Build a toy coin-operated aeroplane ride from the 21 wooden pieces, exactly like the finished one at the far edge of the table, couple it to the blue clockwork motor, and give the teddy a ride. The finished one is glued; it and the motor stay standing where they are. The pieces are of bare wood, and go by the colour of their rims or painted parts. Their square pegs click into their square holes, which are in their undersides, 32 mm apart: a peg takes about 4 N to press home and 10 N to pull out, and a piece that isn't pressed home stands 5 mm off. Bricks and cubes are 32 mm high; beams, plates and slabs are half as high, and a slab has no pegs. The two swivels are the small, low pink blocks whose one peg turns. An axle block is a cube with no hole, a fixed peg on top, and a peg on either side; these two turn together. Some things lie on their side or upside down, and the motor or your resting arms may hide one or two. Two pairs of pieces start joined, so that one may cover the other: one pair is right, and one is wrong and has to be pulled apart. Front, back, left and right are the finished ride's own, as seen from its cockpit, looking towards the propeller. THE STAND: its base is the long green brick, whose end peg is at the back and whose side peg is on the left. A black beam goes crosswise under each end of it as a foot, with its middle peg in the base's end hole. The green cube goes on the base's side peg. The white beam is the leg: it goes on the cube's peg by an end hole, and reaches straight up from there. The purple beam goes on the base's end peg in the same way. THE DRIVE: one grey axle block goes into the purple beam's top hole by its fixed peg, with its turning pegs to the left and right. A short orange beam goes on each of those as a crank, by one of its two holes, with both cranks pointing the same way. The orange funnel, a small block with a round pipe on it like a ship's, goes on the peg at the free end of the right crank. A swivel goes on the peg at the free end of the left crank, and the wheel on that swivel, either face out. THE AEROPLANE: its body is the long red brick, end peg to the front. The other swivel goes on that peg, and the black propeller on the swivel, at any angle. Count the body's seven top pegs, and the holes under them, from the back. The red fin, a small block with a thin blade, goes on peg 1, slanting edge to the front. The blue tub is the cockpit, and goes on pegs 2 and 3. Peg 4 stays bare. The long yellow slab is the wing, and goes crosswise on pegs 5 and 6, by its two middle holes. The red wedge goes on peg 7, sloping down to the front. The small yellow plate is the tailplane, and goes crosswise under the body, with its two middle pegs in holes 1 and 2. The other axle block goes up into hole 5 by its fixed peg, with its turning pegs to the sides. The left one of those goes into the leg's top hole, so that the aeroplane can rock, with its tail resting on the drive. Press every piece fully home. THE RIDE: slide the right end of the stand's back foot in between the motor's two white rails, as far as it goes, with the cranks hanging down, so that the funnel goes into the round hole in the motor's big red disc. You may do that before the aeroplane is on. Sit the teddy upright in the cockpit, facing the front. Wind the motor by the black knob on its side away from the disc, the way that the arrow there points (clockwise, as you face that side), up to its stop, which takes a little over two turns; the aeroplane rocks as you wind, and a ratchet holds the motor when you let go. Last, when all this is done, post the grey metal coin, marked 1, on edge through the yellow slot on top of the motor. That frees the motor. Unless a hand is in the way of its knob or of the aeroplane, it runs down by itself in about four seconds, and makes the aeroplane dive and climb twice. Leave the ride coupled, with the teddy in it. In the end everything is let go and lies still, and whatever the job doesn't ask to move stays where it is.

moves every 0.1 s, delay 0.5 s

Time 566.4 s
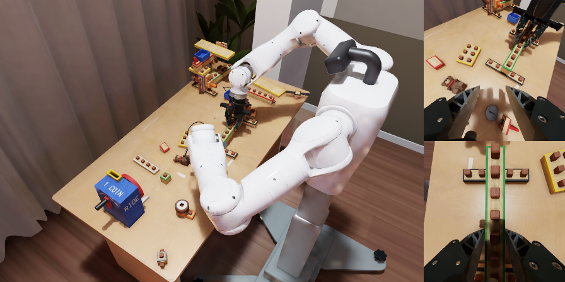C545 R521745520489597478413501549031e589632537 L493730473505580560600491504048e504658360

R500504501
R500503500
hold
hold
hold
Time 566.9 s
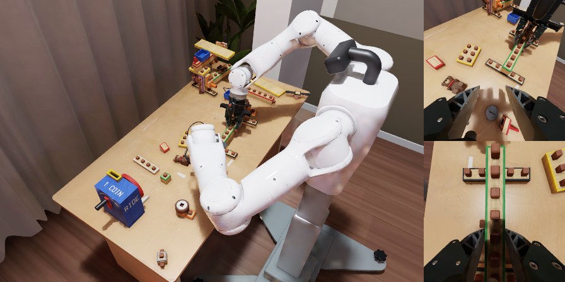C545 R521746520489597478413501549031e588632537 L493730473505580560600491504048e504658360

hold
hold
hold
R500498500
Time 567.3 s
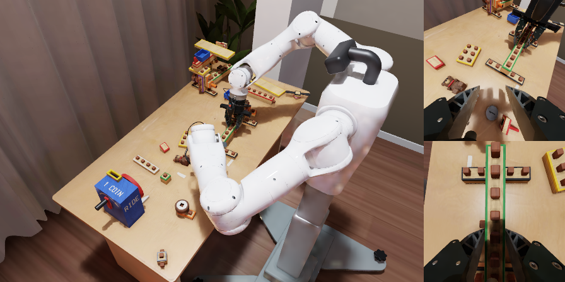C545 R521747520489597478413501549031e588633537 L493730473505580560600491504048e504658360

R500495500
R500492500
R500491501
R501494501
R501497500
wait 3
R500494500
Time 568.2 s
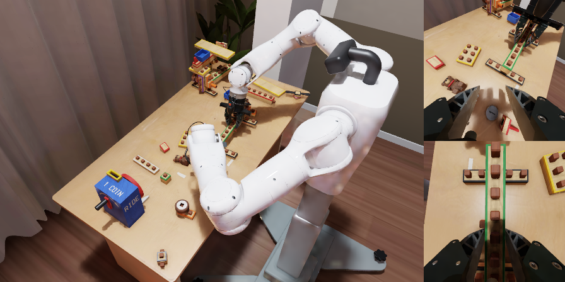C545 R520745520489597478413501549031e588632537 L493730473505580560600491504048e504658360

R500490500499500501490
R499493500
R500497500
hold
hold
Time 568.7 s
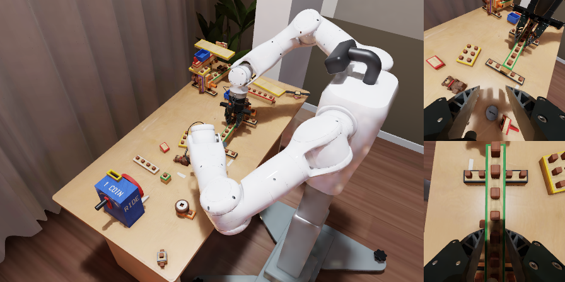C545 R521744520489597478413501549031e589631537 L493730473505580560600491504048e504658360

hold
hold
hold
R500503499501500499490
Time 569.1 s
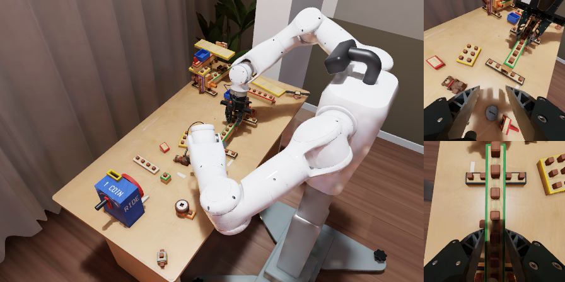C545 R521742520488597477413501549031e590630537 L493730473505580560600491504048e504658360

R500507499
R500508499
R501507500
R501505500
R500505501
R500505501
R500504501
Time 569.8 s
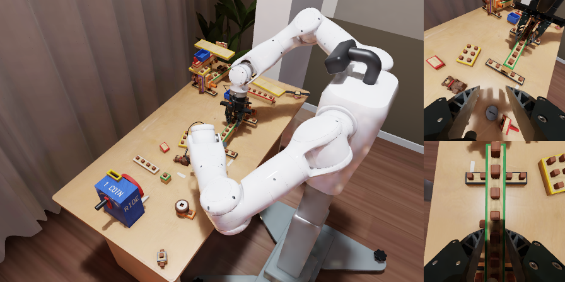C545 R521743519489597478413501549031e589630537 L493730473505580560600491504048e504658360

R501504500
R500504501
R500504501
R500504500
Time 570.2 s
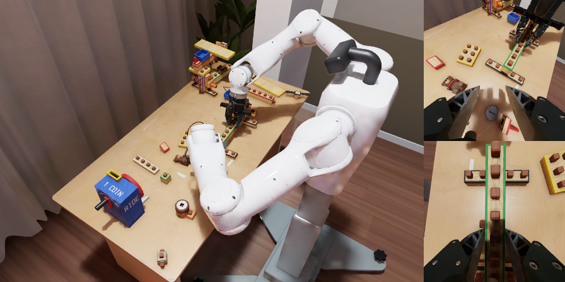C545 R521745519489597478413501549031e589632537 L493730473505580560600491504048e504658360

R500504500
R500503501
R500502501
hold
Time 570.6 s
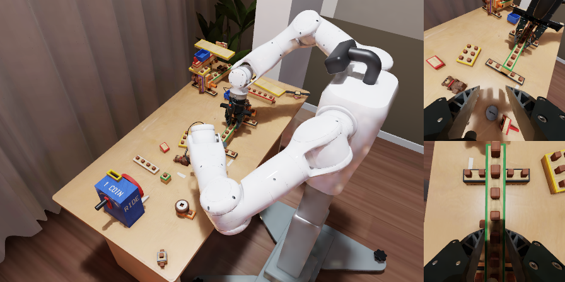C545 R521746519489597478413501549031e589632537 L493730473505580560600491504048e504658360

hold
hold
hold
hold
